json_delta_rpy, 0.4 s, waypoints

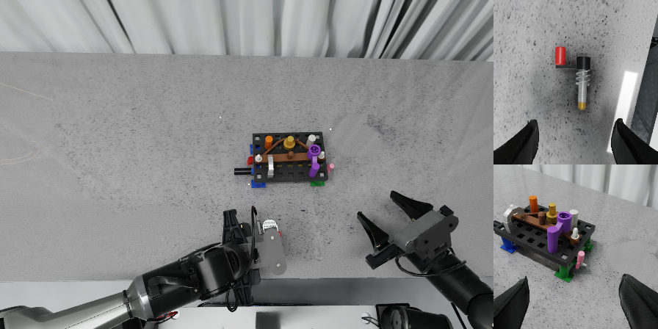R 209 -194 161, 80 46 -38, 53 -85 9, 67. L 138 44 72, 25 -32 -92, -96 -23 -18, 56. Camera 61 52 740, 37 0 -93, 2 -100 0

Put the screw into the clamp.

{"right": {"position": {"x": 0.0, "y": 0.1, "z": 0.1}, "rotation": {"roll": 0.1, "pitch": 0.0, "yaw": 0.0}}, "left": {"position": {"x": -5.8, "y": -3.0, "z": -8.5}, "rotation": {"roll": 0.5, "pitch": 1.9, "yaw": 0.0}}}
